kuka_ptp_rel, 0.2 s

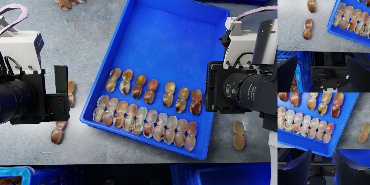R joints -7 87 107 -83 -4 -7, 293 -179 291, 45 1 -89, 2 -100 0, 40. L joints 12 86 110 -88 5 9, 272 199 307, 46 1 -89, 3 -100 0, 87. Camera 163 17 706, 33 -4 -94, -1 -100 4

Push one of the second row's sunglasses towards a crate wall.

R: PTP_REL {A1 2.95, A2 1.69, A3 -2.69, A4 3.50, A5 2.11, A6 4.20}
R: GRIP(0.0)
